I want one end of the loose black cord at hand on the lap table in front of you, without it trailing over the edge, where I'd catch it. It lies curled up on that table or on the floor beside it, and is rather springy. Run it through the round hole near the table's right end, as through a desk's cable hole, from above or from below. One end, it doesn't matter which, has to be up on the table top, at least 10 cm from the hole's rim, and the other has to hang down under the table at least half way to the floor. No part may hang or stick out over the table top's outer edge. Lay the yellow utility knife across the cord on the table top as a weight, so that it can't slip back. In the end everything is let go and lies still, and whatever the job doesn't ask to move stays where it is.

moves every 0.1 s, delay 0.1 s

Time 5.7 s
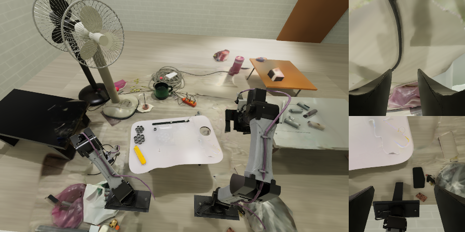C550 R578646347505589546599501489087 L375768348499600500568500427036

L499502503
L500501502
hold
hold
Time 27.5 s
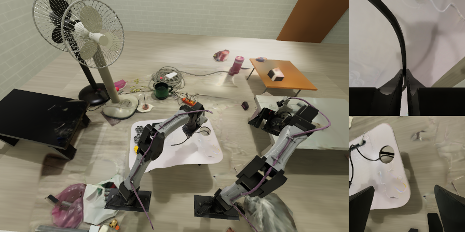C550 R611647361487559580591539486087 L528697373522597512560496420005

L461539490492505517495
L464535490493504515495
L467531490493503514495
L469529490493503513495
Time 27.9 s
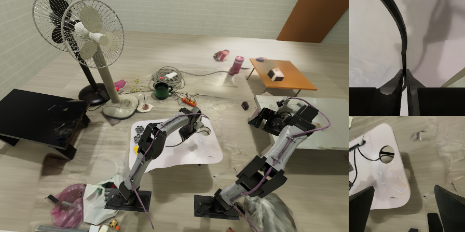C550 R611647361487559580591539486087 L521705371512599507555499417005

L471527491494502512496
L473525490494501511495
L475522491495501510495
L477521492495501509495
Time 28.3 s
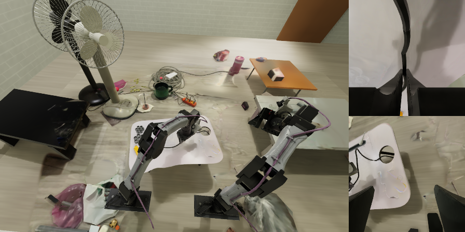C550 R611647361487559580591539486087 L517708370507600505553500415005

L477520492495500509496
L478520493495500508495
L478521492495500508496
L479520493496500508495
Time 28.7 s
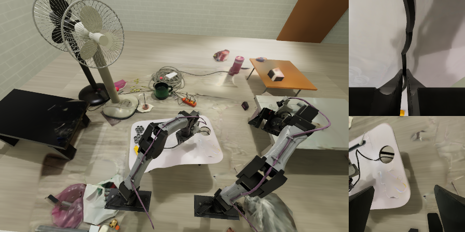C550 R611647361487559580591539486087 L515711370504600503552501414005

L481517493496499508495
L483515494496499507495
L484514494496499506495
L484513494496499506495
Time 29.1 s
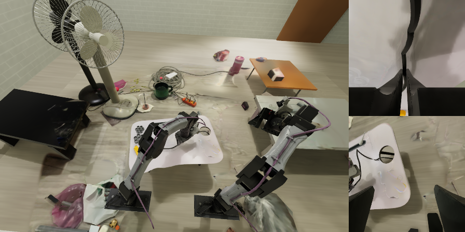C550 R611647361487559580591539486087 L514712369502600503551501414005

L484512494496499506495
L487510495497499505495
L491506496498499503495
L496503497
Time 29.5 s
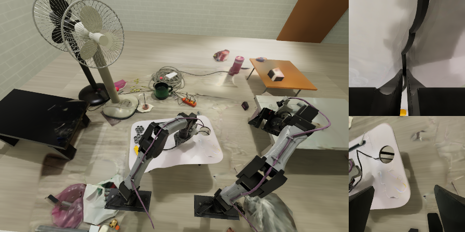C550 R611647361487559580591539486087 L511715369498600501552501415005

L498500499
hold
hold
hold
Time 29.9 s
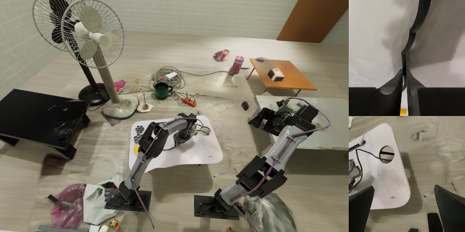C550 R611647361487559580591539486087 L510715368498600500552502415005

hold
hold
hold
hold
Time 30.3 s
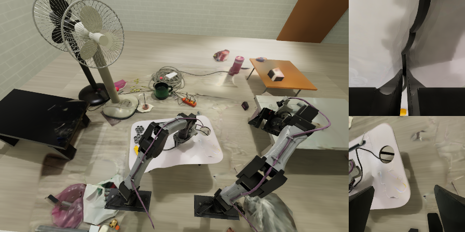C550 R611647361487559580591539486087 L510715368498600500552502415005

hold
hold
hold
hold
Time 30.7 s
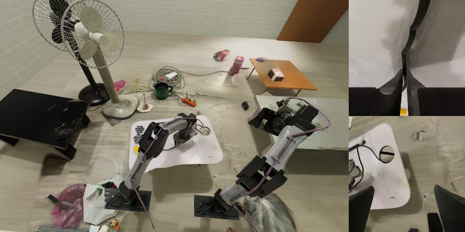C550 R611647361487559580591539486087 L510715368498600500552501415005

hold
hold
L509490499502499496495
L516481499504498493495
L528465498507497487495
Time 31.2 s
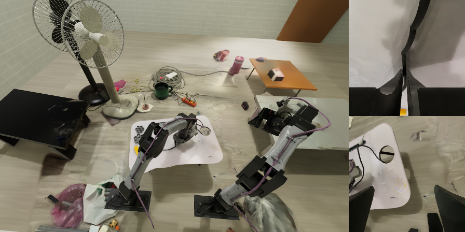C550 R611647361487559580591539486087 L510715368498600500552501415005

L540450498511496481495
L551439498513495476495
L556436494513495475495
L554442492511495476495
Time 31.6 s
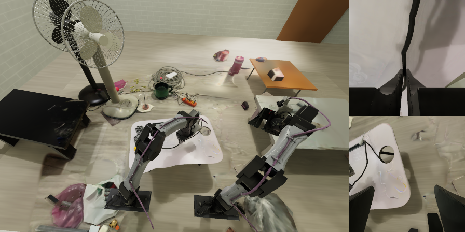C550 R611647361487559580591539486087 L521702369516598512556501417005

L553447493510494477495
L554446493510494477495
L556443493510494476495
L560440493511494474495
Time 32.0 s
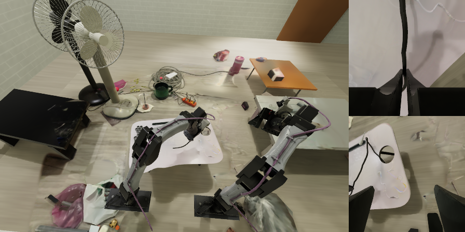C550 R611647361487559580591539486087 L536692367533592522560498420005

L562436494512494473495
L562435493512494473495
L560436493513494474495
L545445495510495479495
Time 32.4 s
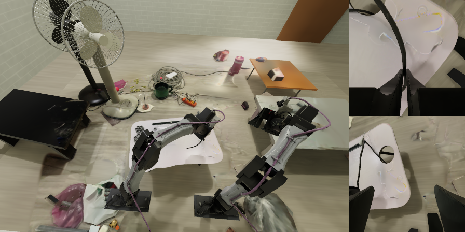C550 R611647361487559580591539486087 L555681366553578533562491422005

L529454496507496485495
L519459499506496489495
L517460501506497489495
L518461500507498489495
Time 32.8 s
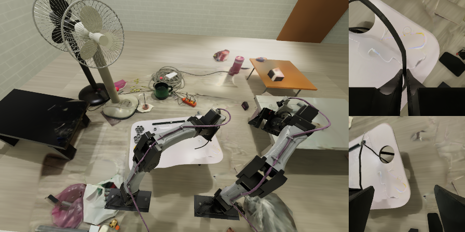C550 R611647361487559580591539486087 L560678365557573537564489424005

L518463498506499490495
L518464497506499490495
L516465498506499491495
L513467499505499492495
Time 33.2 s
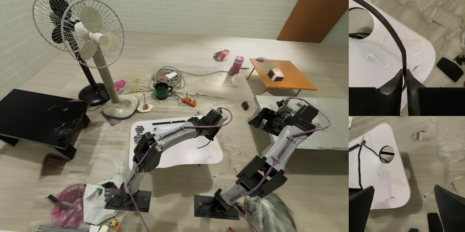C550 R611647361487559580591539486087 L563676365559571539564488424005

L511468499505500492495
L511469499505500493495
L510470499504500493495
L509471498504500493495
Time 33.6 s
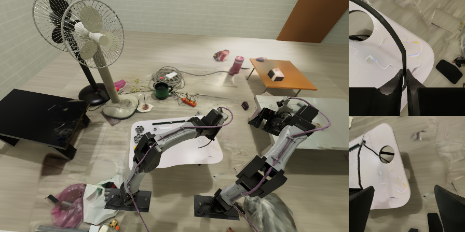C550 R611647361487559580591539486087 L564674365560569540564488424005

L508475498503500494495
L504482498503500496495
L502486499502500497495
L500490500
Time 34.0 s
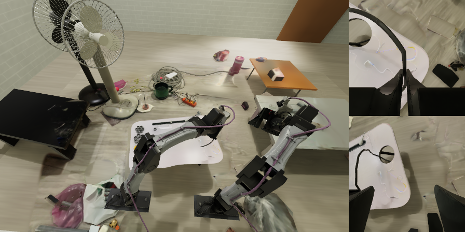C550 R611647361487559580591539486087 L566669364563566541564487424005

L500495500
hold
hold
hold
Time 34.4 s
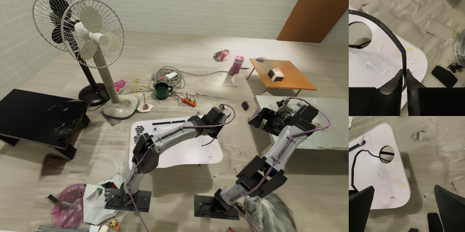C550 R611647361487559580591539486087 L566668364564565542564487424005

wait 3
L503509501
L506516503499500502495
L507531504498501504495
L509545506496501507495
L504560508494502511495
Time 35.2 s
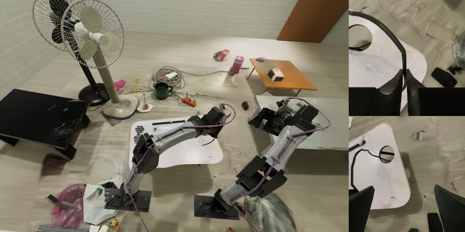C550 R611647361487559580591539486087 L568668365565563543563487424005

L498570509492503514495
L487568509491504516495
L479561508491505517495
L471553511491505517495
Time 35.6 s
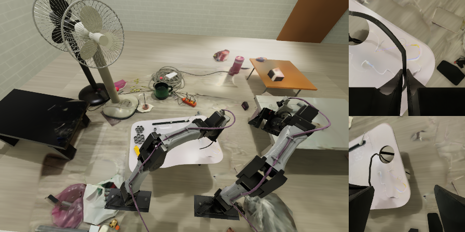C550 R611647361487559580591539486087 L565684366555575537564490424005

L467549512491505516495
L476540509493505512495
L474539506493505512495
L469540503491506514495
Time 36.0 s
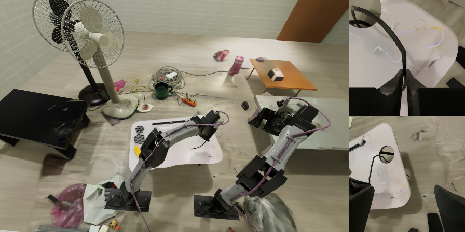C550 R611647361487559580591539486087 L556691369546583532563494423005

L470539502491506513495
L467540504491505514495
L463541502490506515495
L467538500491505513495
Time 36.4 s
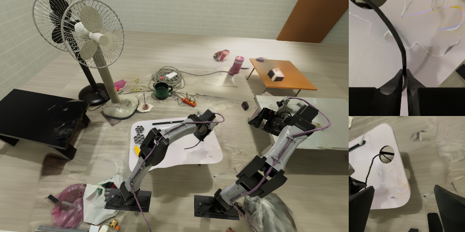C550 R611647361487559580591539486087 L546696369536590525561497421005

L465538501491505513495
L459539497489505515495
L464538495489505514495
L462541495489505515495
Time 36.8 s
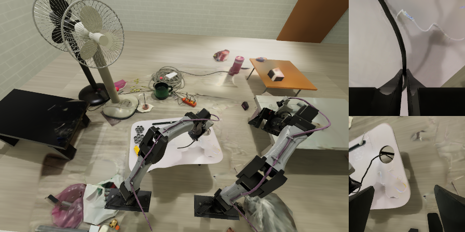C550 R611647361487559580591539486087 L537699371528594520559500420005

L457543493488505516495
L464540493489504514495
L461541493489504515495
L460540491488504515495
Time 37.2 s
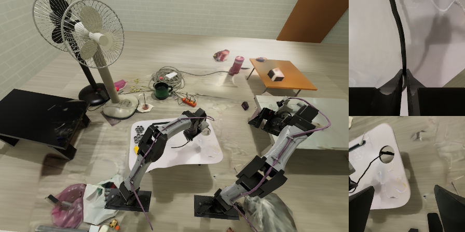C550 R611647361487559580591539486087 L529702371520597515557501418005

L460540490488504515495
L462539492489503514495
L465536491490503514495
L468535490490503513495
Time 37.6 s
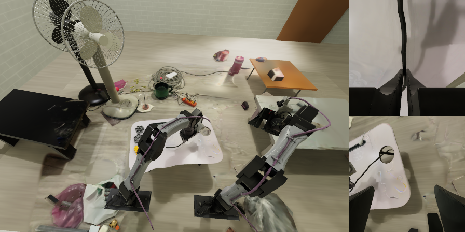C550 R611647361487559580591539486087 L522705371512599511555502416005

L470534490490502512495
L473532490490502511495
L474531489490501510495
L475531489490501510495
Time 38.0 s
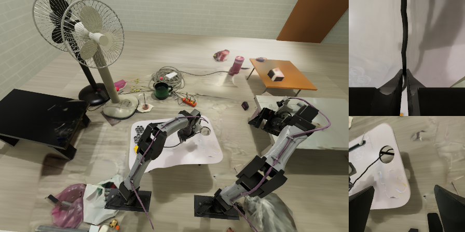C550 R611647361487559580591539486087 L518707371508599510553504416005

L474531489490501510495
L474531489490501510495
L475531489490501510495
L479529489491501509495
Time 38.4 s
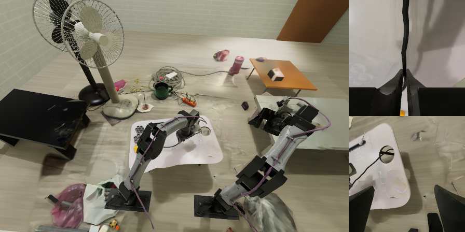C550 R611647361487559580591539486087 L515708371505600508553504415005

L481528489491501508495
L482527489491501508495
L483527489491501507495
L484527489491500507495
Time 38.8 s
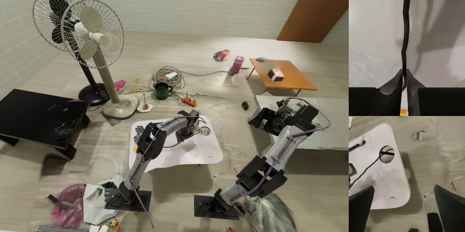C550 R611647361487559580591539486087 L514709371503600507552504415005

L486523491493500506495
L492513494496500504495
L497503498
hold
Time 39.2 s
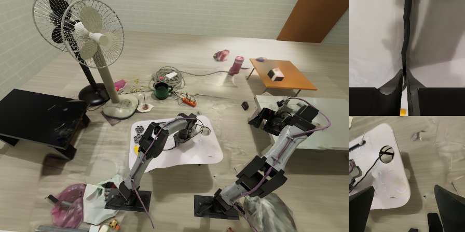C550 R611647361487559580591539486087 L510715368498600501552502415005

hold
hold
hold
L501499501500500499535
L501498501500500499535
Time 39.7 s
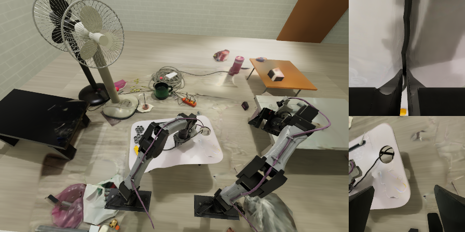C550 R611647361487559580591539486087 L510715368497600501552502415014

L501498501500500499525
L501498501
L501489501500499499500
L500479500
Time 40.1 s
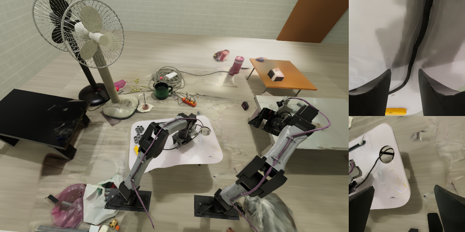C550 R611647361487559580591539486087 L509715368496600499552501415039

L496473501502493498523
L493470502504489497523
L484469499505481497512
L477468496505475496500
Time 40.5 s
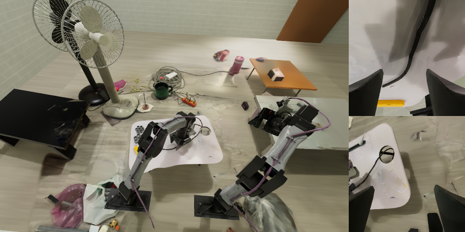C550 R611647361487559580591539486087 L505711367494600497558501419061

L472472491505472497500
L471476489504471498500
L474479489503471498500
L476480491504472498500
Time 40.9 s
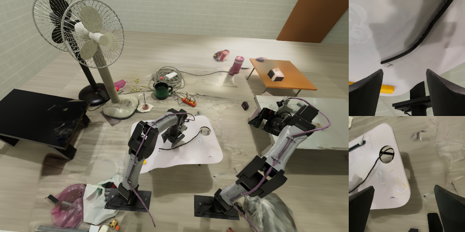C550 R611647361487559580591539486087 L493705363494600496578502437061

L475481491504471498500
L474481491505471498500
L474482491505471498500
L473483491505471498500
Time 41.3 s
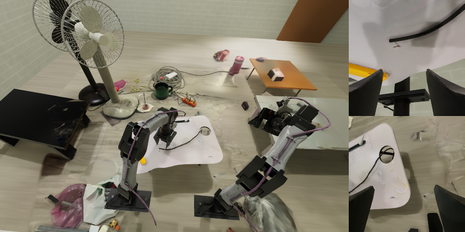C550 R611647361487559580591539486087 L482701359495600495592503462061

L473487491505470498500
L473492491504470498500
L474495491504471499500
L476497491504473499500
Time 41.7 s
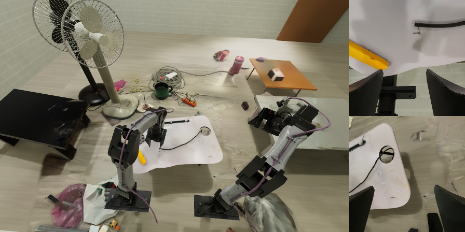C550 R611647361487559580591539486087 L470699355496600495599503491061

L475497491504473499500
L474497491504472499500
L472497491504471499500
L475498492504473499500
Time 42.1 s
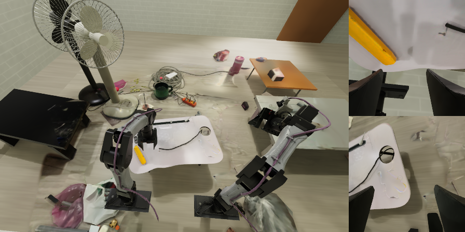C550 R611647361487559580591539486087 L460700350497600494598504519061

L483497495504480499500
L487497496504483499500
L489497496504485499500
L489497496504485500500
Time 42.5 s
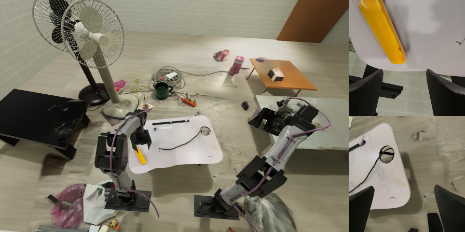C550 R611647361487559580591539486087 L453701348498600494593504537061

L491497497504487500500
L496497499504491500500
L496497500504492500500
L495497500504492500500
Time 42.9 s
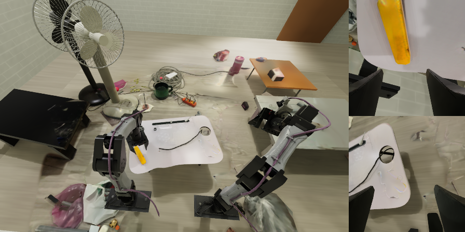C550 R611647361487559580591539486087 L451701346498600494589504546061

L493497499504491500500
L493497499504491500500
L494497499504492500500
L497497500504494500500
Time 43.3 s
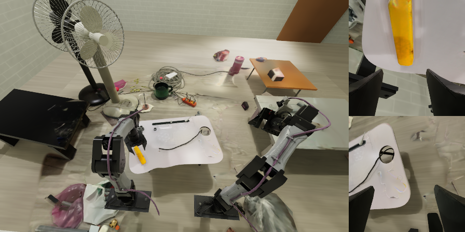C550 R611647361487559580591539486087 L448701345498600494585504552061

L499497501504496500500
L501496501504497500500
L501496501504498500500
L501496501504498500500
L501496501504498500500
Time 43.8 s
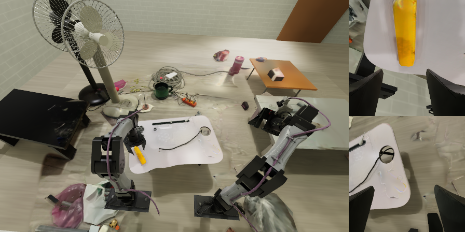C550 R611647361487559580591539486087 L448701345499600495584504554061

L501497501503498500500
hold
hold
hold
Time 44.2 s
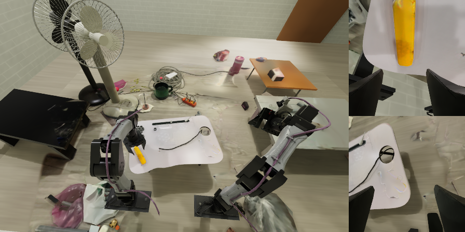C550 R611647361487559580591539486087 L448701345499600497583503555061

hold
hold
L500513500
L500523500500500499500
L500522497
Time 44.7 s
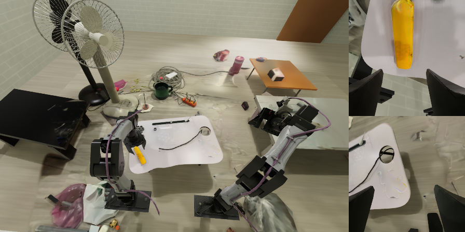C550 R611647361487559580591539486087 L448704346498600500583501555061

L500521496496500499500
L501522497496500499500
L501523496495500499500
L501520495495500499500
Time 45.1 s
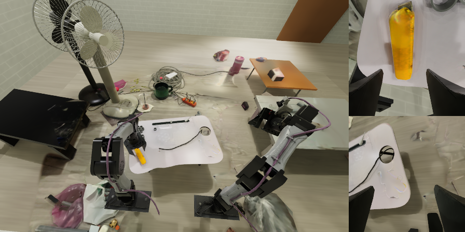C550 R611647361487559580591539486087 L448709346498600500583501556061

L500517496496500499500
L500513497497500499500
L500513497497500499500
L501513497496500499500
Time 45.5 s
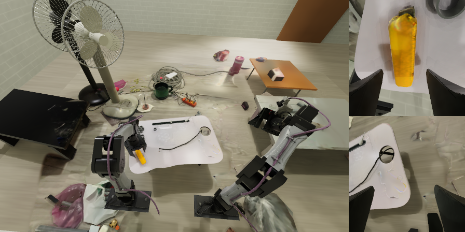C550 R611647361487559580591539486087 L448712346498600500583501556061

L501515496496501499500
L501515496496501499500
L501512496496500499500
L501509496496500499500
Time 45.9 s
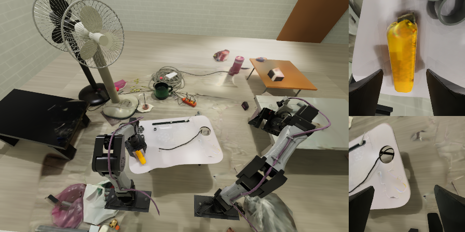C550 R611647361487559580591539486087 L448715346499600500583501556061

L501507497497500499460
L501507497497501499460
L500506497497501499468
L500506497497500499484
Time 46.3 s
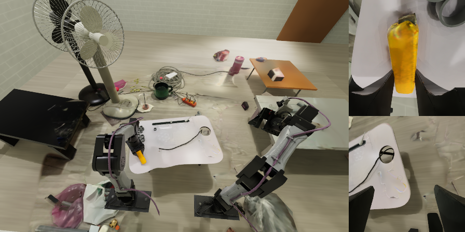C550 R611647361487559580591539486087 L448715346499600500583501556028

L500506497497500499484
L501506497497500500484
L500505497
L500505497497500500490
L500506497497501500490
L500506497
L500506497497501500490
L500505497
L500505497
L500506497
L500506497
L500505497
L500505497
L500506497
L500506497
L500505497
L500505497
L500506497
L500506497
L501496497497501500490
L502487497
L515478504
